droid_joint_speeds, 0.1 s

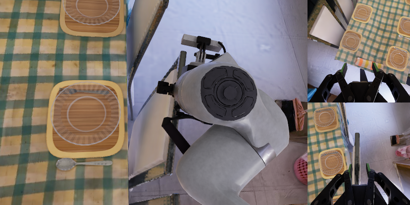R joints -53 4 53 -124 -31 145 52, 635 -425 279, 39 -24 -89, -49 -87 2, 51. L joints 5 -63 7 -161 2 126 9, 348 446 392, 48 0 -88, 1 -100 1, 87. Camera 427 -166 859, 32 -28 -91, -39 -91 15

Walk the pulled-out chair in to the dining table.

[0.26, 0.37, -0.30, 0.33, -0.70, 0.04, 0.36, 0.43, 0.00, 0.00, 0.00, 0.00, 0.00, 0.00, 0.00, 0.00]
